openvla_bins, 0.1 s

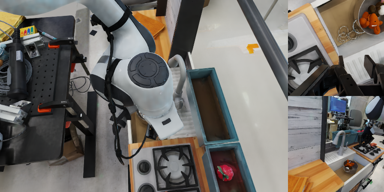R 49 95 624, 12 40 91, 30 -88 36, 40. Camera 701, -1 -45 -89

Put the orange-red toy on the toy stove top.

130 120 137 130 129 131 118
